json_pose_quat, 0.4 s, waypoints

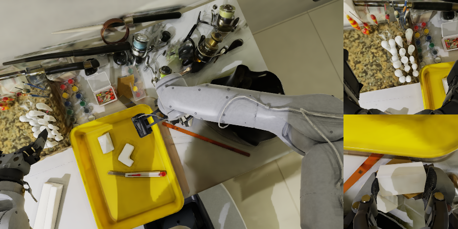R 394 -137 26, 0 11 -99, 100 7 1, 64. L 460 242 231, 81 -14 -58, -17 -99 0, 121. Camera 298 -105 907, 9 -5 -99, -39 -92 1
{"right": {"position": [0.394, -0.137, 0.026], "rotation": [0.039, -0.680, -0.731, -0.040], "gripper": 0.064}, "left": {"position": [0.460, 0.242, 0.231], "rotation": [0.037, 0.885, -0.076, 0.458], "gripper": 0.121}}

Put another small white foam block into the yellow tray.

{"right": {"position": [0.395, -0.138, 0.047], "rotation": [0.039, -0.679, -0.732, -0.041], "gripper": 0.057}}
